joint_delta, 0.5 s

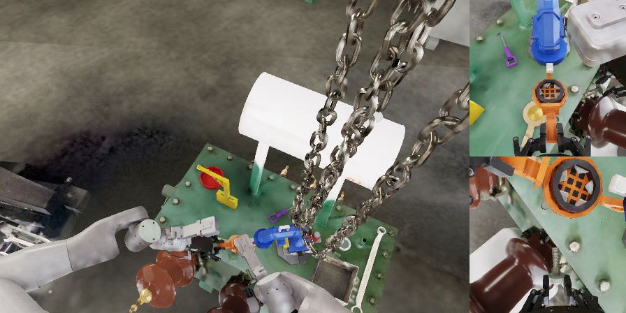R joints 76 23 -101 -105 120 46 -48, 343 26 63, 18 24 -95, 79 -61 0, 20. L joints -40 77 64 -117 -57 25 -19, 389 164 116, 41 -62 -67, -84 -54 -1, 14. Camera 149 0 1107, 47 22 -86, 43 -90 0

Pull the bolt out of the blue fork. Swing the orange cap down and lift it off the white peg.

R502425496662389569657480 L501501501499500499499486
